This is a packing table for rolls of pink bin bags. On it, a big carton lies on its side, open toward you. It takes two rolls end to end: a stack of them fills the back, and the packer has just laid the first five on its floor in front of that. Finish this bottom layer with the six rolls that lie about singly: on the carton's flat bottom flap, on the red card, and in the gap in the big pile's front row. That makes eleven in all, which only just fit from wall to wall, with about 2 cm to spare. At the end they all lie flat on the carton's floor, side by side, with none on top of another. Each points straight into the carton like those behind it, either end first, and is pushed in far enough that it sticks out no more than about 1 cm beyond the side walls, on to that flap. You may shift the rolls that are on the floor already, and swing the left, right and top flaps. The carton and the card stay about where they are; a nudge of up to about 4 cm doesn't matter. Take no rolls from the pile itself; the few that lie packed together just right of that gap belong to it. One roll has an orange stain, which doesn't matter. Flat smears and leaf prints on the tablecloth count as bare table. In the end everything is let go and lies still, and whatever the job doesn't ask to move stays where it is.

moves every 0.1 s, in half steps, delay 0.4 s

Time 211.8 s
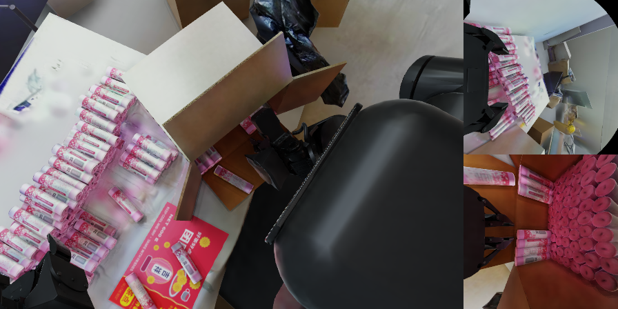C580 R515728301462582543574500567029e617653285 L397669234448556564578500563105e492667173

hold
hold
R492498493498498501500e496504505
R480498470497494502500e485510517
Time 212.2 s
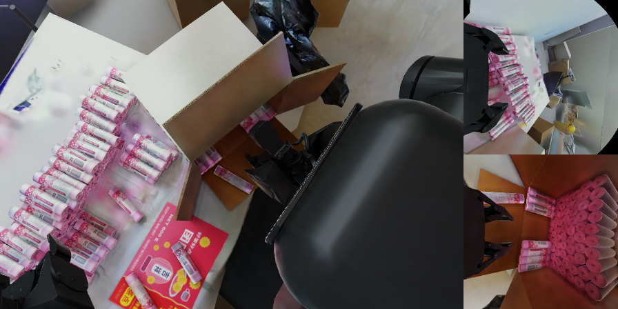C580 R514723293459582540570500572049e618653285 L397669234448556564578500563105e492667173

R466498446497488502500e472518529
R460498425497482502500e460524540
R464500420498478504500e454522548
R476504423501476502500e453518551
R491508436503478498500e455514547
R498508451503484498500e464510538
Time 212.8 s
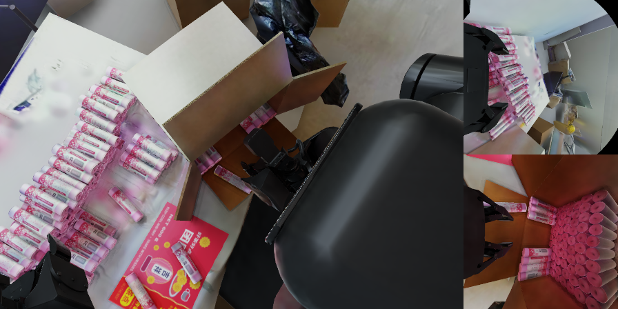C580 R509723286456582536566502575049e614655289 L397669234448556564578500563105e492667173

R501506474502490499500e477506525
R499504488e490502510
hold
hold
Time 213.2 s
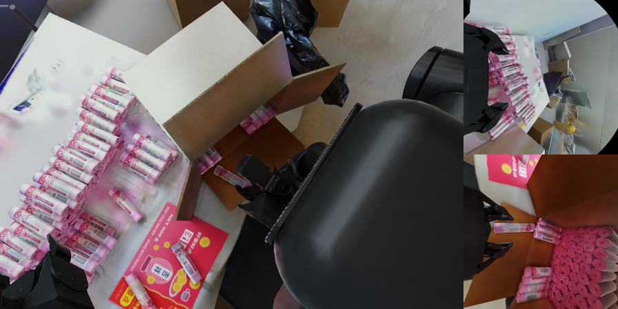C580 R506724272452582530554501584049e606659298 L397669234448556564578500563105e492667173

hold
hold
R500512497
R502524499
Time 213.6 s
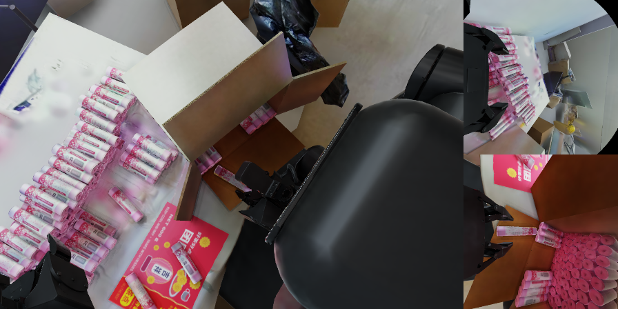C580 R506725270451582529552500586049e604659300 L397669234448556564578500563105e492667173

R503530500
R503530500
R502530499
R503528500
R501516502502498499460
R500504500502498499460
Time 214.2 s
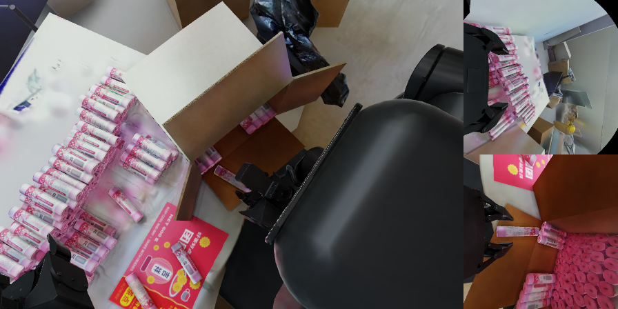C580 R506729270451582529552501586049e603660299 L397669234448556564578500563105e492667173

R497498500500500500472
R500500500500500500487
R500500500500500500487
R500500500500500500487
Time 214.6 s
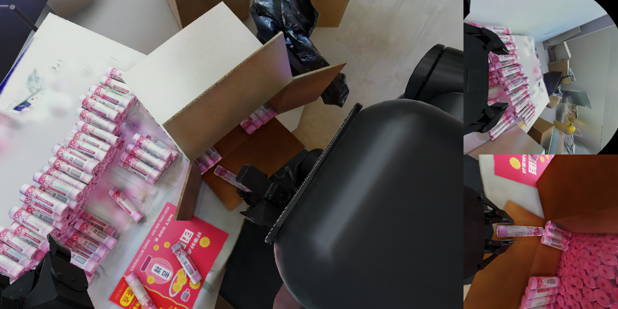C580 R506734270451582529551500586030e603660299 L397669234448556564578500563105e492667173

R505462519500508500490
R511424537500516500490
R517418565500526503490
R526432583500534503490
R532440594501536502490
R532440594500536500490
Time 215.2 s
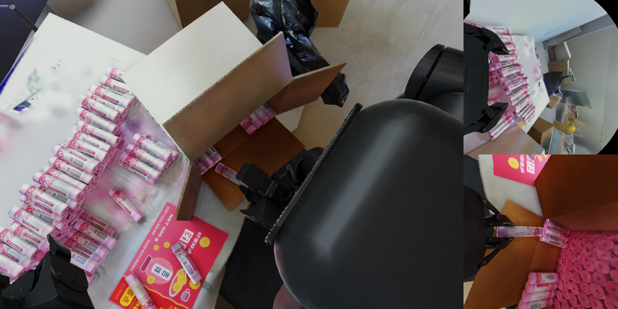C580 R507729272453583531554499584023e604659300 L397669234448556564578500563105e492667173

R518466557500522500490e526484495
R503488518501506502490e515496483
R504500499
hold
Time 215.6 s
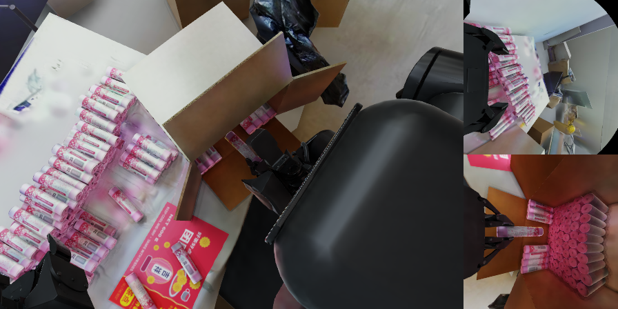C580 R513715289461582541573500569023e610654304 L397669234448556564578500563105e492667173

hold
hold
hold
R498512504
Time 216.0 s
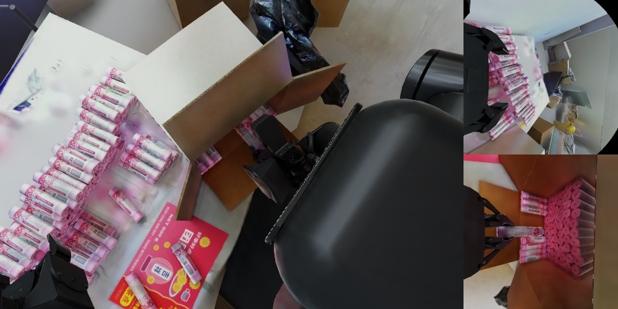C580 R514712293463582543576500564023e613653303 L397669234448556564578500563105e492667173

R496524505
R496530508
R493528508e499508478
R493528508e499508476
R499530508
R499532508
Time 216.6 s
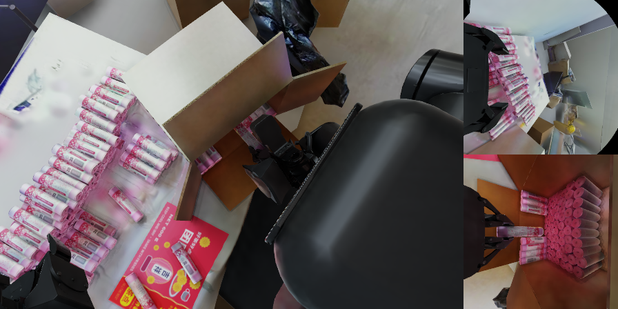C580 R514715294463582543576500565023e613653302 L397669234448556564578500563105e492667173

R496528508
R494526509
R493526510
R491528512
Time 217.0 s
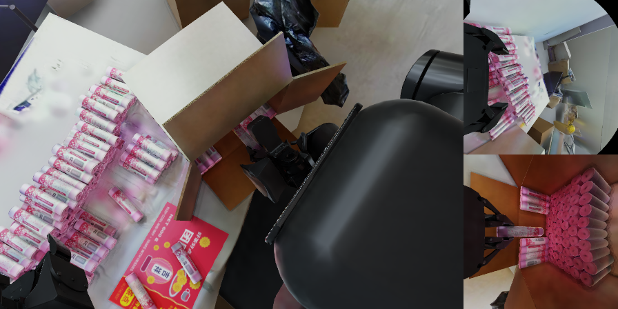C580 R512720295463582543576500565023e612654299 L397669234448556564578500563105e492667173

R490528513
R491526514
R493524513e491508489
R502516516e501500494
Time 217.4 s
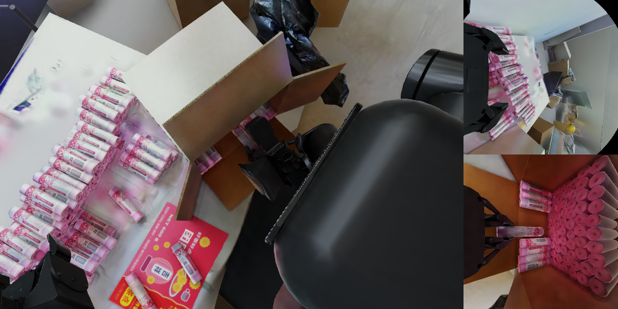C580 R511726296463582543576500565023e611656299 L397669234448556564578500563105e492667173

R516512521
R521512524
R520512523
R513508513500502500514
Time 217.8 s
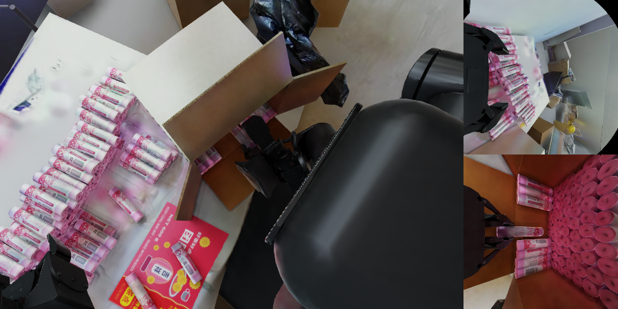C580 R509731299463582543576501565023e609657298 L397669234448556564578500563105e492667173

R506504505
R504504502500500497513
R503502500500500497505
R522478473500500500496
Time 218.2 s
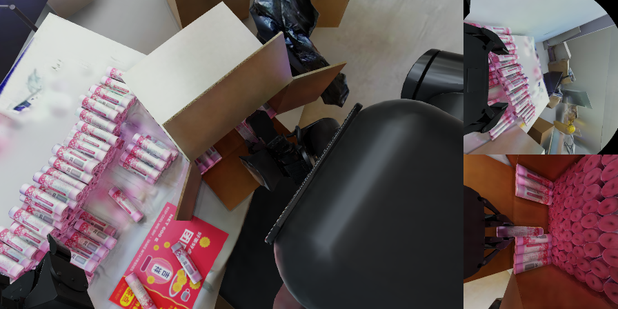C580 R512732302463582544577501564024e611655299 L397669234448556564578500563105e492667173

R545456443500500500495
R535484448497498500479
R516518475497498500482
R506524498500500497488
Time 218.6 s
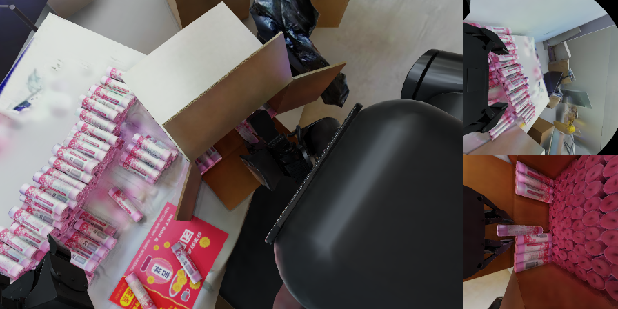C580 R513732302463582544577500564037e612655299 L397669234448556564578500563105e492667173

R498520504500500497490
R487518513500500500492
R489514511500500500495
R487506515
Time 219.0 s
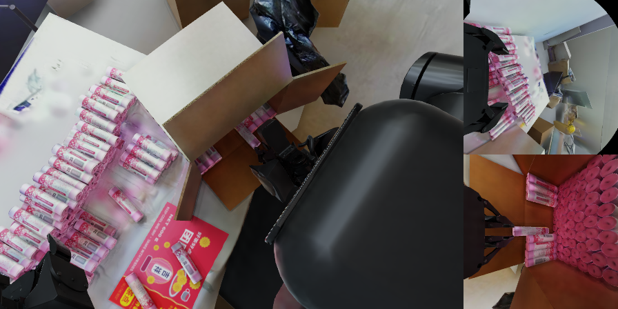C580 R518730296463582544577501564017e616653297 L397669234448556564578500563105e492667173

R485502519
R481500527
R486500518
R486500518
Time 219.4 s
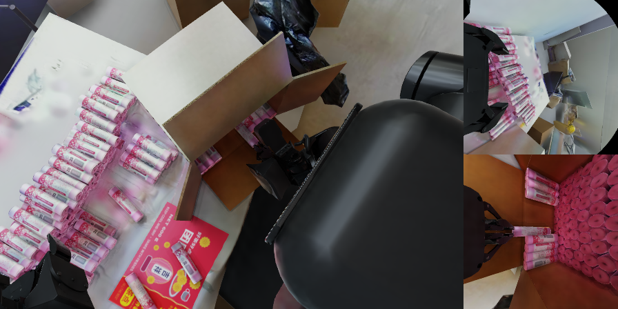C580 R517733297463582544577501564007e614654297 L397669234448556564578500563105e492667173

R485502519
R479500526
R488500517
R528474501501496502515
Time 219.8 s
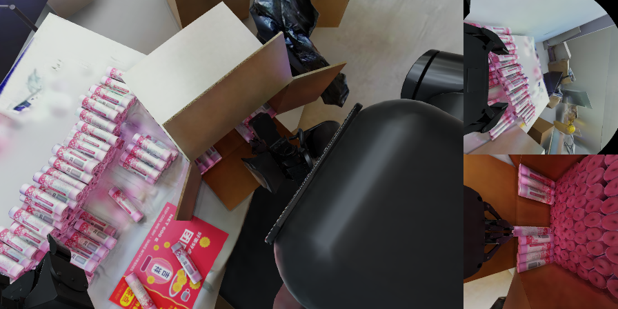C580 R514733301463582544577500564006e612655298 L397669234448556564578500563105e492667173

R566450487501490502515
R592440495503484500517
R600440506503480500510
R603440517504478502513
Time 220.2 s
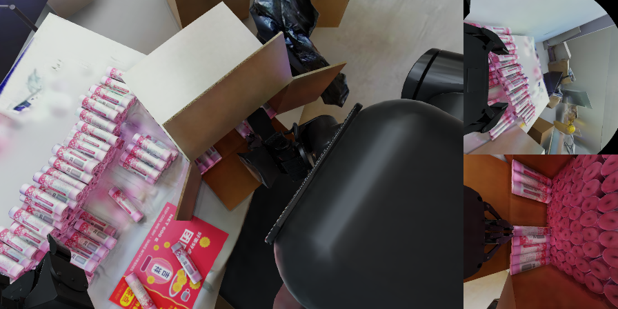C580 R512732304462582544576501564008e612654301 L397669234448556564578500563105e492667173

R605440515503478500509
R608442516504478499513
R608442513503476500509
R610446509502476499513
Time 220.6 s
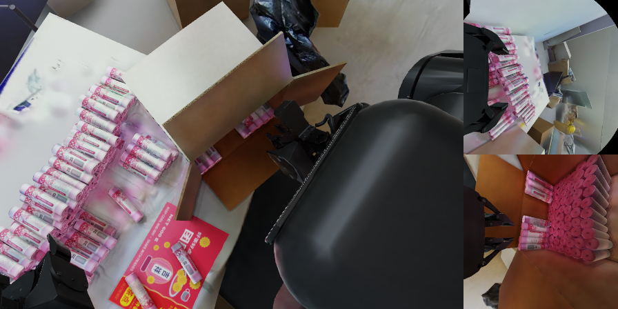C580 R528720305455579541569501573028e624637313 L397669234448556564578500563105e492667173

R610448506500476497509
R573476500499484496506
R534502492498492491500
R508502497
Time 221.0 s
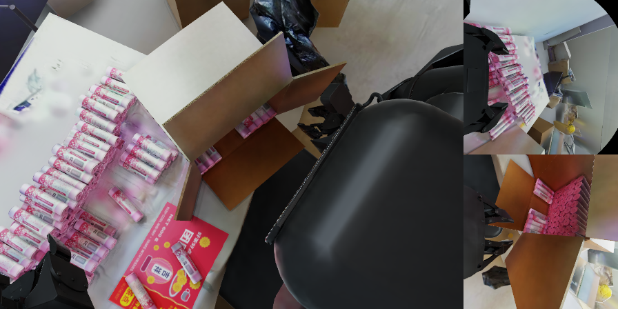C580 R548706310446576537557501582042e624610333 L397669234448556564578500563105e492667173

hold
hold
hold
hold
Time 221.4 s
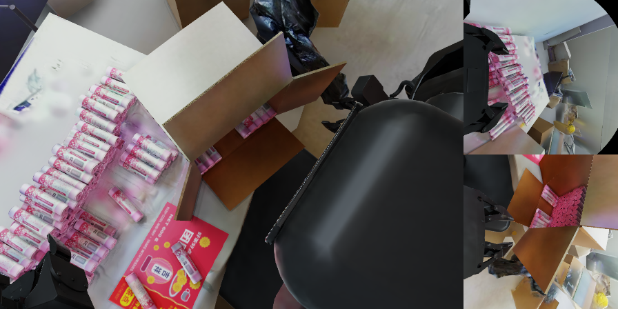C580 R558701311444577532550500587050e611601345 L397669234448556564578500563105e492667173

L500506507496500501500e495498496
L505520524482502503500e483492488
L516540538468504507500e467486477
L526556538456506508500e461482472
L535564526453508511500e460478470
L531556511457506513500e467480473
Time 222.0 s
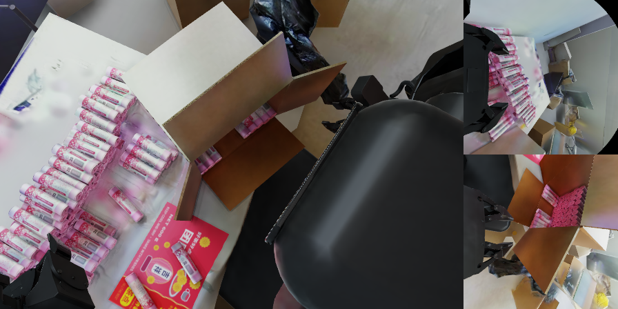C580 R559701311445577532550500587050e611601345 L397670235447558562577503563105e491666172

L527540502472506506500e479486483
L514514505488504501500e491494494
hold
hold
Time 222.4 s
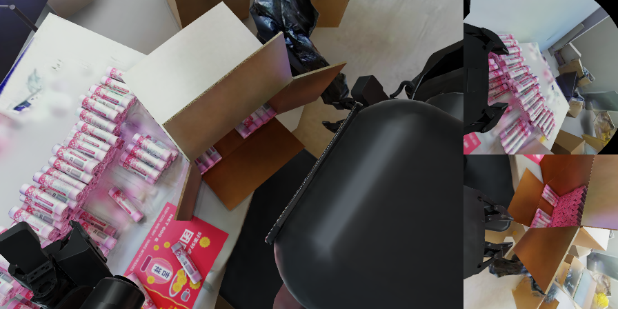C580 R559701311445577532550500587050e611601345 L401681239443570543577528557105e484663167

hold
hold
L506520505504498495500e514508505
L527568519511494481500e544522522
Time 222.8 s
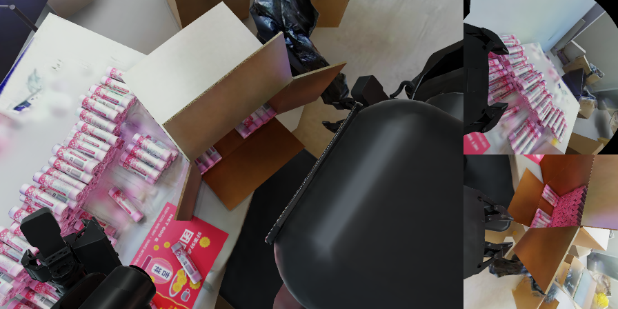C580 R559701311445577532550500587050e611601345 L404684239442573538578534553105e482662165

L561626537522486466500e580536539
L590660542528478454500e605538548
L606662537527472449500e610528552
L602636528523470455500e598518546
L571588517515478471500e566508530
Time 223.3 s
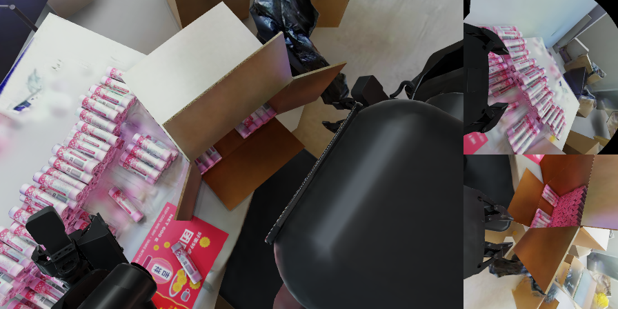C580 R559701311445577532550500587050e611601345 L407693243447575541578524557105e488664169

L528538501506490488500e527502509
L504508499
hold
hold
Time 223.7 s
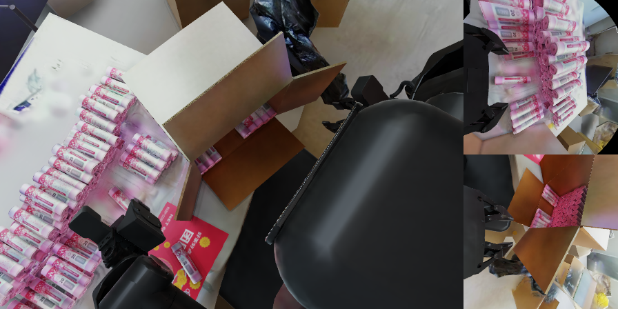C580 R559701311445577532550500587050e611601345 L427722251464581547569489572105e506670178

hold
L500502500500502500483
L503504500500502500483
L503506500500504500470
L506508501500504500479e485496474
L506512498500502500470e483496471
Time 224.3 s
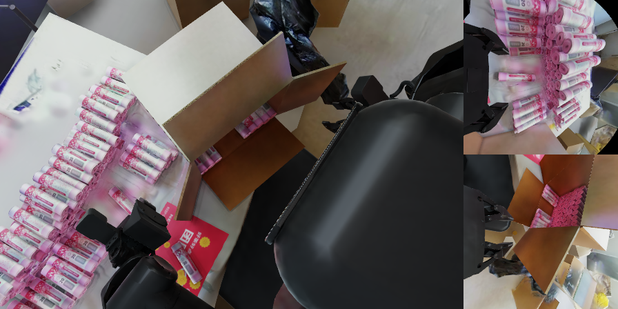C580 R559701311445577532550500587050e611601345 L429725251465581547566485573103e509670179

L506518498499504498479
L507542500499504498479
L503556500500502500488
L505544496499500498494
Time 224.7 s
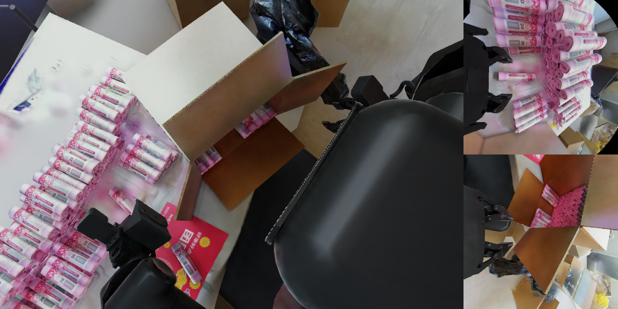C580 R559701311445577532550500587050e611601345 L429726252466581548568485572070e508669176

L505520496499500498461e487496483
L503502500500500500462e487496483
L500500500498502501474
L502500503500502500486
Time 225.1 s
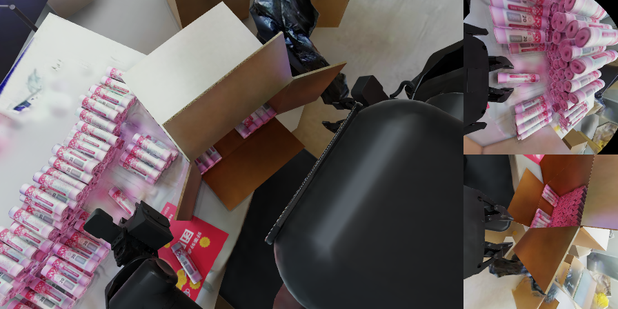C580 R559701311445577532550500587050e611601345 L430733252467581549569485571047e506669174

L500500500500500500486
L500500500500500500486
L500452500
L500404500
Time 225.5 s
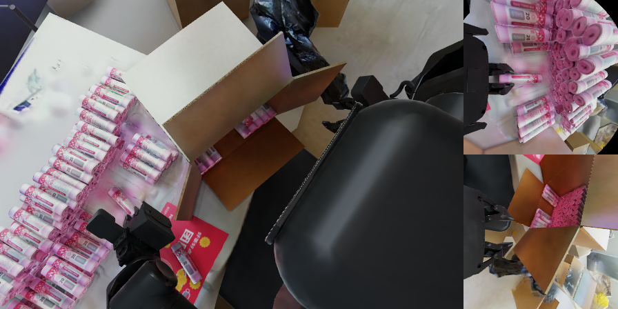C580 R559701311445577532550500587050e611601345 L430735251467581548568485571023e505668172

L494424505
L492472503
hold
hold
hold
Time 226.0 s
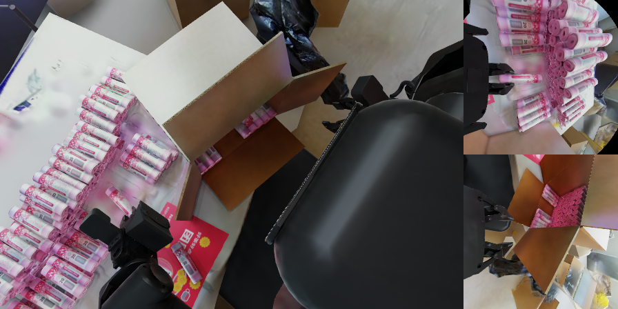C580 R559701311445577532550500587050e611601345 L431724251467581548569485571023e505669172

L501496479497500502490e509498486
L503486425490498510490e530490450
L506468372483498521490e552476413
L514448353478502527490e562462397
L518436378481504525490e554456406
L516450425487504515490e534466439
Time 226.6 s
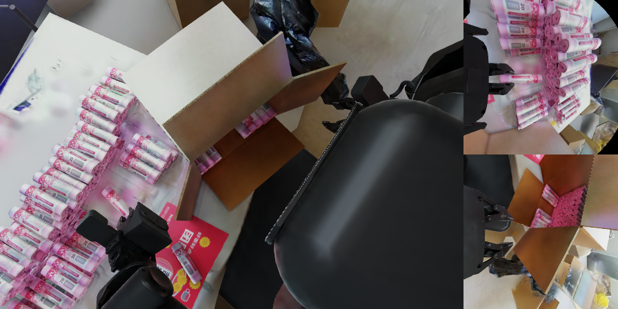C580 R559701311445577532550500587050e611601345 L430722248465581547569488572023e507668169

L505476471493502508490e513486475
L502494496
hold
hold
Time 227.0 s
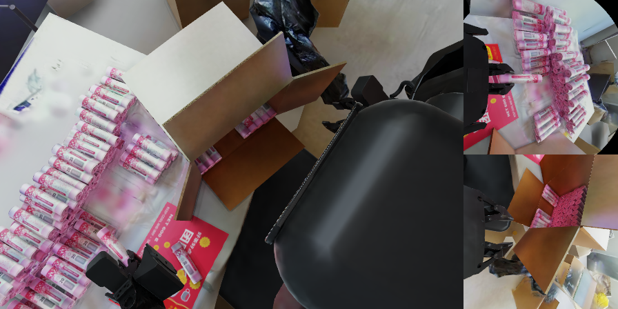C580 R559701311445577532550500587050e611601345 L433712222453580536570509571023e516661152

hold
L531510501501502494490e514496495
L612532505497504480490e546484488
L708546505492508460490e585470483
L769536503491512449490e608454480
L773506498492510450490e610440479
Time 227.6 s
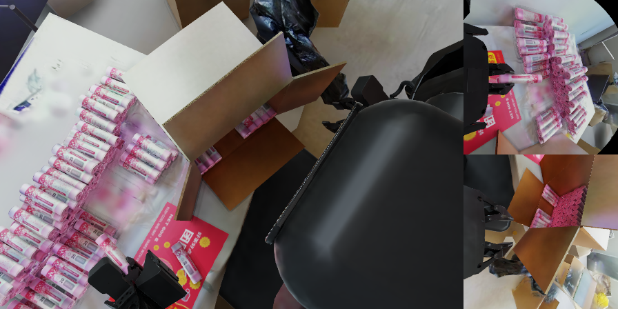C580 R559701311445577532550500587050e611601345 L434711220452580535570511571023e520659149

L732480497494510459490e595438483
L648476495497506472490e560456489
L560486499499502488490e525480496
L509498498
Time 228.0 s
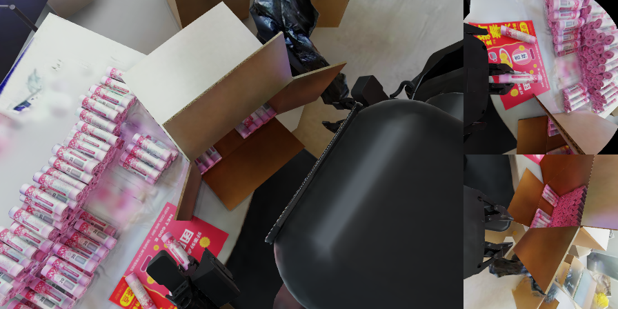C580 R559701311445577532550500587050e611601345 L477718220478592532574495567023e534653146

hold
hold
hold
L497504512503500500490e496504501
